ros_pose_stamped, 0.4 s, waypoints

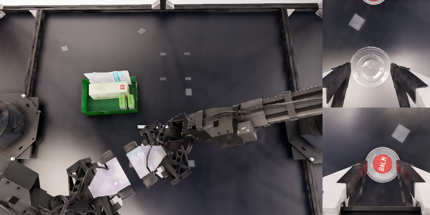R -103 29 51, -28 43 -86, 84 54 -1, 33. L -156 119 90, 18 -29 -94, -85 -53 0, 45. Camera -131 -4 693, 27 1 -96, 0 -100 -1
right_pose: {position: {x: -0.1026, y: 0.0289, z: 0.0512}, orientation: {x: -0.461, y: -0.846, z: -0.124, w: 0.235}}
right_gripper: {position: 0.0330}
left_pose: {position: {x: -0.1558, y: 0.1195, z: 0.0904}, orientation: {x: 0.862, y: -0.476, z: 0.154, w: 0.085}}
left_gripper: {position: 0.0446}

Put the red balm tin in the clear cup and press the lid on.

right_pose: {position: {x: -0.0969, y: 0.0217, z: 0.0807}, orientation: {x: -0.444, y: -0.833, z: -0.236, w: 0.232}}
right_gripper: {position: 0.0328}
left_pose: {position: {x: -0.1539, y: 0.1156, z: 0.0882}, orientation: {x: 0.862, y: -0.475, z: 0.152, w: 0.086}}
left_gripper: {position: 0.0411}
